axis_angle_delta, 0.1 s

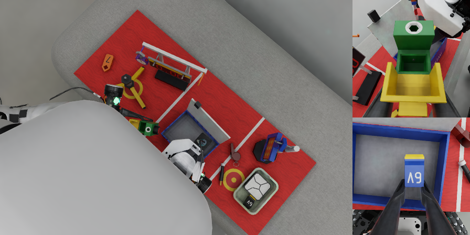R 215 -31 79, 51 2 -86, 4 -100 0, 19. L 174 91 158, 56 -75 -35, -83 -52 -22, 28. Camera 168 -14 795, 11 11 -99, 69 -72 0

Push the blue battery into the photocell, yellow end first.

right position: 0.2 0.1 2.6; rotation: -0.36 -0.90 0.25 8.2; gripper: 0.0
left position: 0.0 0.0 0.0; rotation: 0.96 0.16 0.21 0.1; gripper: 0.0
